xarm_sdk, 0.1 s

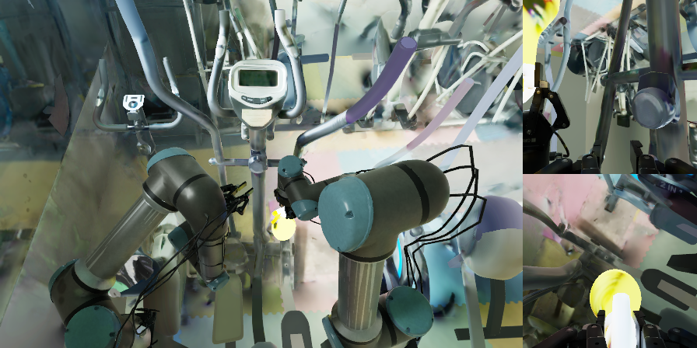R 412 -137 968, 0 0 -100, -89 -45 0, 33. L 473 3 1065, 64 -76 -6, 76 65 -1, 34. Camera -132 -24 2043, 56 -2 -83, -6 -100 -1
right.set_servo_cartesian([412.0, -137.3, 967.7, 179.9, -0.2, -63.3])
right.set_gripper_position(317)
left.set_servo_cartesian([472.9, 3.3, 1065.0, -174.2, 86.6, 136.0])
left.set_gripper_position(326)

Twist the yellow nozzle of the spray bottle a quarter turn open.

right.set_servo_cartesian([412.0, -137.3, 967.6, 179.9, -0.2, -63.4])
right.set_gripper_position(0)
left.set_servo_cartesian([388.5, -46.8, 998.5, -183.7, 89.4, 115.2])
left.set_gripper_position(318)
